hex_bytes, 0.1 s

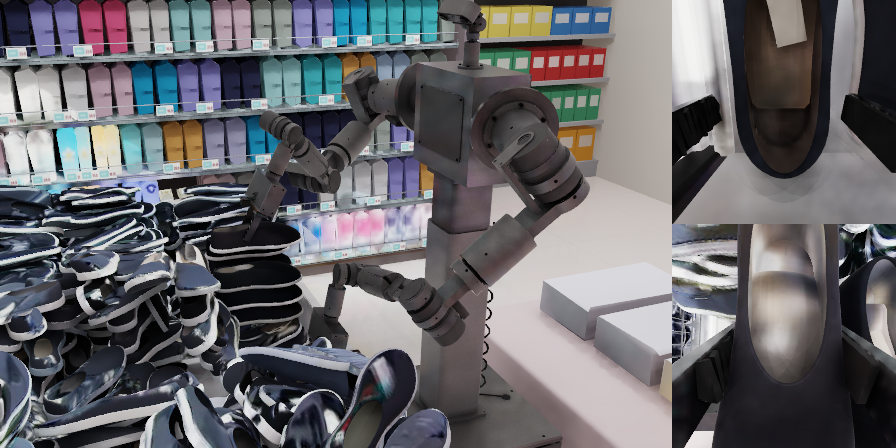R -246 667 1756, -44 89 -16, -34 0 94, 53. L -46 1022 1605, -19 98 -7, -34 0 94, 90. Camera 1068, 0 34 94, 100 0 0

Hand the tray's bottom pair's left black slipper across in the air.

7E27FC844800800800DE97F87FF8128008008007D2
